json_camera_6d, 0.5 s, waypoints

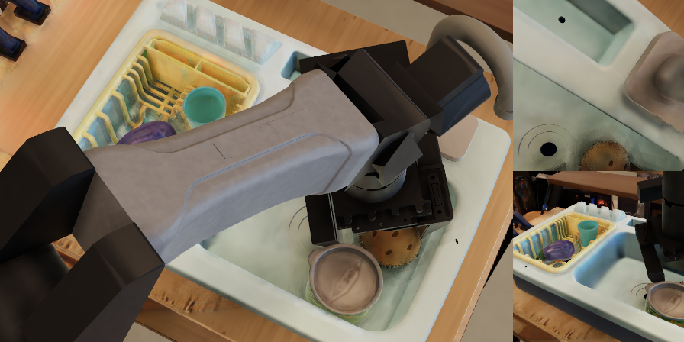R 117 61 779, 15 22 96, 98 -17 -11, 71. Camera 791, 0 -39 -92
{"arm": {"position": [0.117, 0.061, 0.779], "rotation": [-0.135, -0.960, 0.244, 0.979, -0.166, -0.115], "gripper": 0.071}}

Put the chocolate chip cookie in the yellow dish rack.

{"arm": {"position": [0.119, 0.060, 0.787], "rotation": [-0.141, -0.965, 0.222, 0.979, -0.170, -0.113], "gripper": 0.072}}
